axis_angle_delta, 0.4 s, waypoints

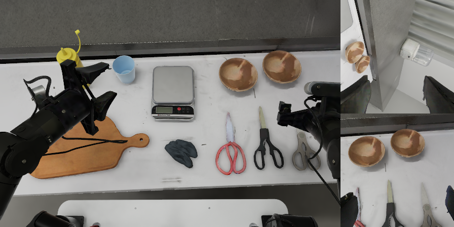R 266 -317 261, 71 -8 -70, -7 -100 4, 99. L 276 130 377, 78 -51 -36, 46 7 89, 59. Camera -3 -4 863, 39 1 -92, -1 -100 -1

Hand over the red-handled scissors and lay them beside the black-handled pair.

right position: 0.8 0.1 0.3; rotation: 0.49 -0.87 -0.01 1.1; gripper: 9.9
left position: 0.0 0.0 0.0; gripper: 6.0
